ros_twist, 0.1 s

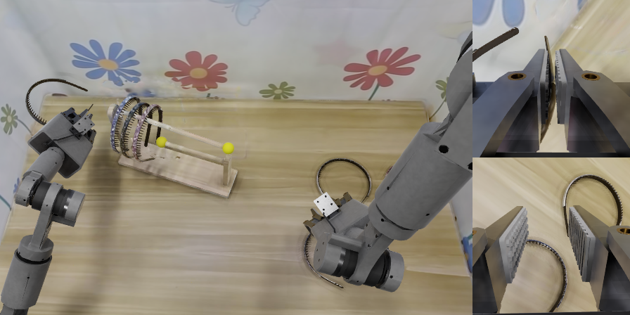R 336 -155 137, 56 5 -83, 54 -77 32, 30. L 527 378 123, 82 12 -56, -39 -61 -69, 4. Camera 29 -3 878, 48 4 -87, 7 -100 0

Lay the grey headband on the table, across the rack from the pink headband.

right_twist: {linear: {x: 0.000, y: 0.000, z: 0.000}, angular: {x: 0.00, y: 0.00, z: 0.00}}
right_gripper: {position: 0.032}
left_twist: {linear: {x: -0.029, y: -0.016, z: -0.123}, angular: {x: -0.70, y: -0.22, z: 0.08}}
left_gripper: {position: 0.000}
